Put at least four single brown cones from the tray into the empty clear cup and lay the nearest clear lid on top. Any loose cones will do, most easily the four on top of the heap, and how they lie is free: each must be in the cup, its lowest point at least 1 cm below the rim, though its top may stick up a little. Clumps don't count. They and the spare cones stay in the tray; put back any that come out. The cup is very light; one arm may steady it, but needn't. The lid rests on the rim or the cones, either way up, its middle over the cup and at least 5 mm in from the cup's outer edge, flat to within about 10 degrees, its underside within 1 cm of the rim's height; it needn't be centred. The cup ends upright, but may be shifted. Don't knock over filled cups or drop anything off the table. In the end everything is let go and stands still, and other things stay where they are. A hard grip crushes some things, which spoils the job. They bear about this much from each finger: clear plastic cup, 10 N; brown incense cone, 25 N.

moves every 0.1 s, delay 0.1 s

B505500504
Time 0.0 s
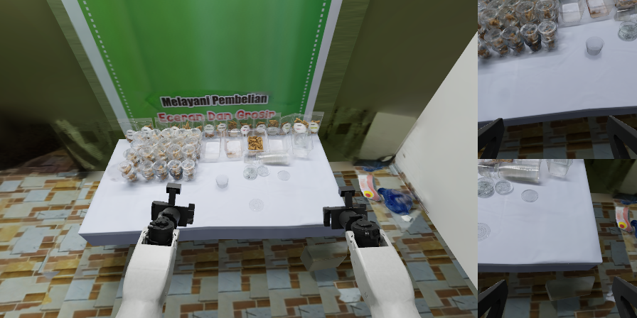C546 R588682363507563578599488501089e579652212 L445679364493561579599514497089e450651213 E500547

B510499510
L500498501 B515499515
L500498501 B518499517
B519498518
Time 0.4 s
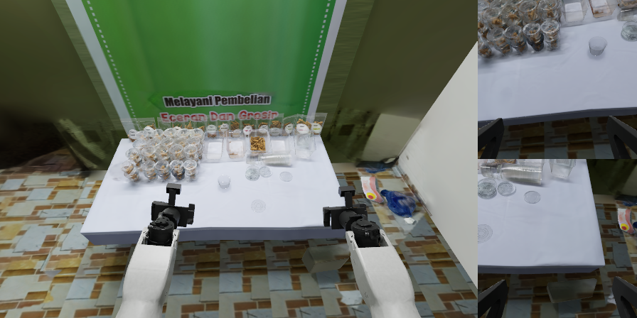C547 R587683364506563578599488501089e579652213 L444679364493561579599514498089e450651213 E500547

B520498518
B520498518
B520498518
B520498518
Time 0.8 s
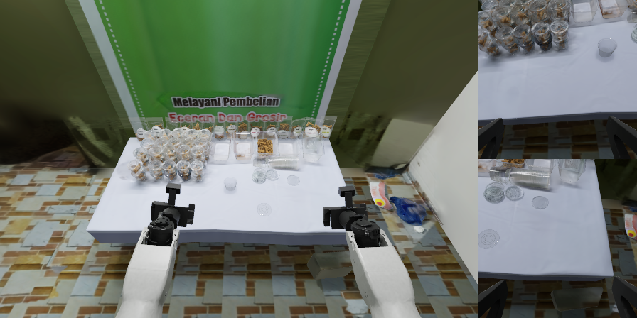C548 R586685362507563578599488501089e577654211 L443682363493561579599514497089e448654212 E500547

B519498518
B519498518
B519498518
B519498518
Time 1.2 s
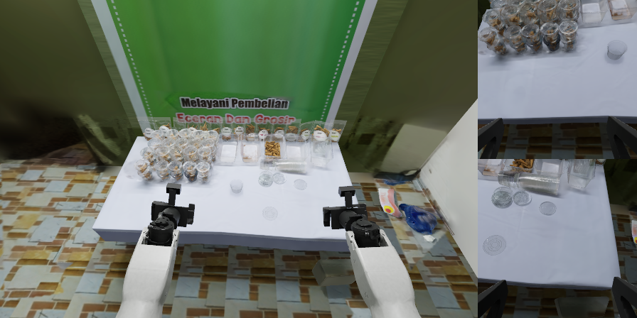C547 R586684362507563578599488501089e577653212 L443680364494561579599514497089e448652212 E500547

B520498518
B520498518
B520498518
B520498518
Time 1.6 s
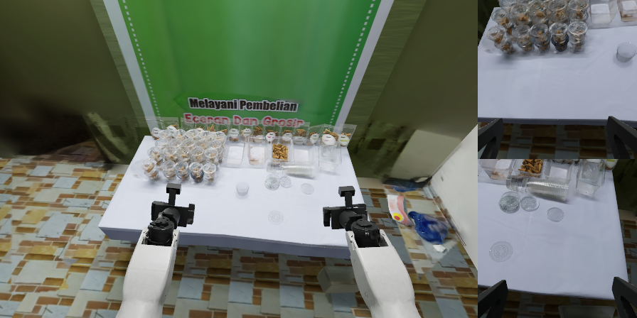C547 R588685365506563578599488501089e580654214 L445682365493561579599514497089e450654214 E500547

B520498518
B519499518
B519499518
B519499518
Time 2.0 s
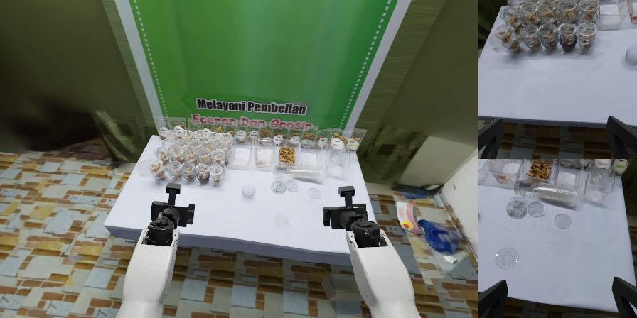C547 R585683363506563578599488502089e578652213 L442680363492561579599514498089e449652211 E500547

B520499518
B520500518
B520500518
B520500518
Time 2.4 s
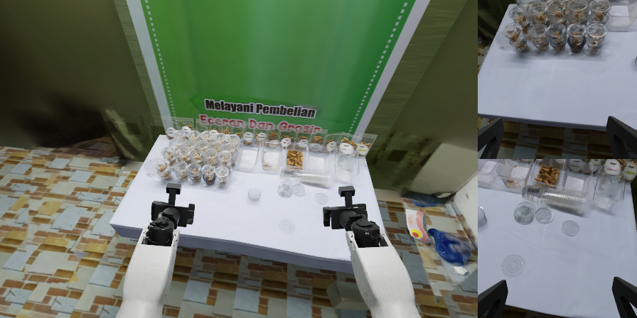C547 R585684363506563578599488502089e579653213 L443681363492561579599514498089e449653211 E500547

B520500518
B520499518
B520499518
B520499517
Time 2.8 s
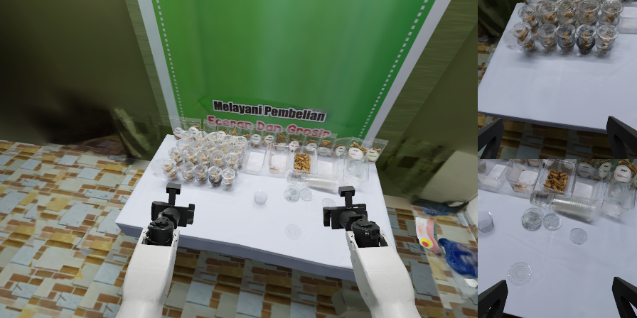C547 R588685365507563578599488501089e580654214 L445682366493561579599514497089e450654214 E500547

B520500517
B520500518
B520500518
B520500518
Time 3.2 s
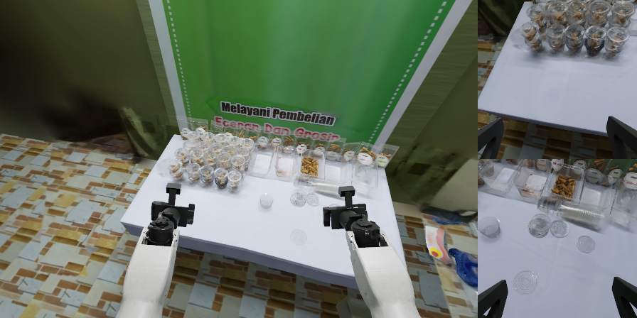C547 R586683360506563578599488501089e578652210 L443679361493561579599514498089e449651209 E500547

B520500518
B520500518
B520499518
B520499518
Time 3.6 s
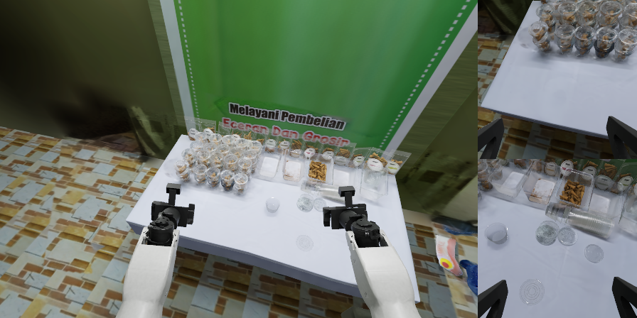C547 R587684364507563578599488501089e579653213 L444681365493561579599514497089e449653214 E500547

B519499518
B519499518
B519500518
B520500518
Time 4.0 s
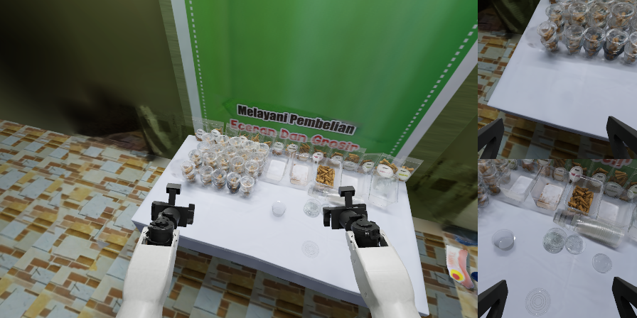C548 R586686361507563578599488501089e578655211 L444683362493561579599514497089e449655211 E500547

B520500518
B520500518
B520499518
B520499518
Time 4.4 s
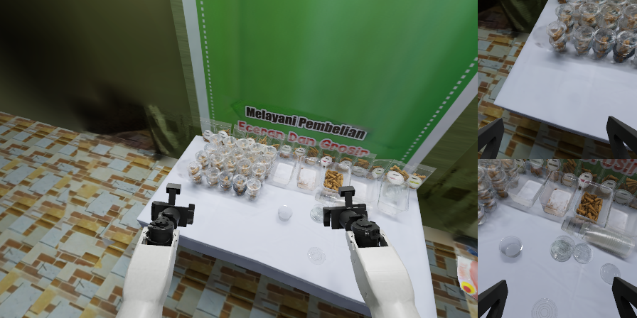C546 R588682364506563578599488502089e581651214 L445679364493561579599514498089e452650213 E500547

B520499518
B520499518
B520500518
B520500518
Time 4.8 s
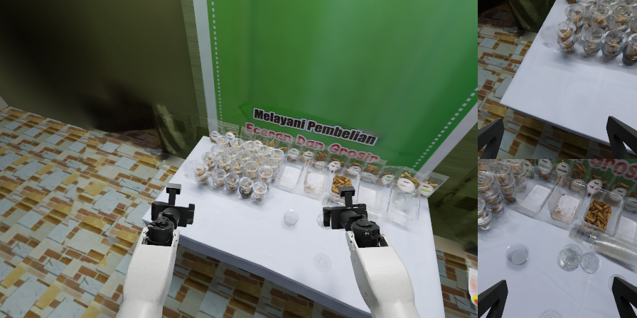C547 R582687366506563578599488501089e574656215 L439684367493561579599514497089e445656215 E500547

B520500517
B520499518
B520499517
B520499518
